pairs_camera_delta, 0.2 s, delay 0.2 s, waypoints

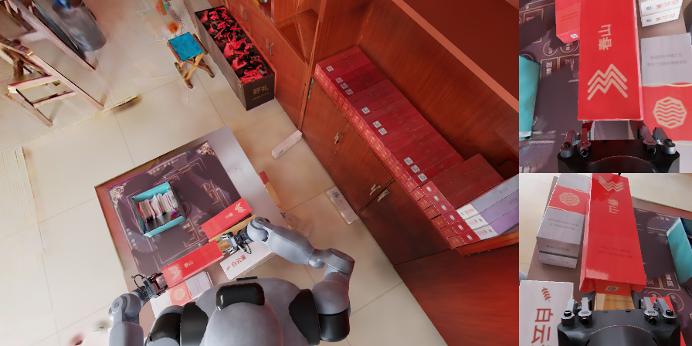R -191 365 1401, -65 41 64, -47 -88 9, 52. L -447 501 1339, 16 2 99, 50 86 -10, 53. Camera 1581, -2 -41 -91

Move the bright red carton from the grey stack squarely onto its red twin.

R: position x=+35 y=-89 z=+28 rotation rx=+4.1 ry=+5.5 rz=-3.2 grip=-1 | L: position x=+72 y=-100 z=+37 rotation rx=+2.0 ry=+2.4 rz=+0.8 grip=-1
